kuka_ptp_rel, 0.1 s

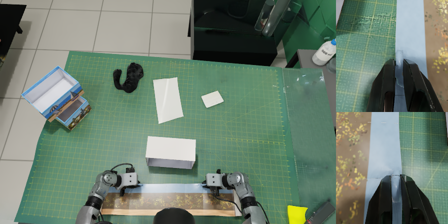R joints -48 -49 41 31 18 -14 73, 269 -125 17, -6 70 -71, 100 7 -1, 9. L joints -31 66 -33 15 -24 -4 -66, 246 167 16, 6 -70 -71, -100 -10 1, 9. Camera 52 38 1151, 44 2 -90, 8 -100 2

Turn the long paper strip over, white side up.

R: GRIP(0.0)
L: GRIP(0.0)
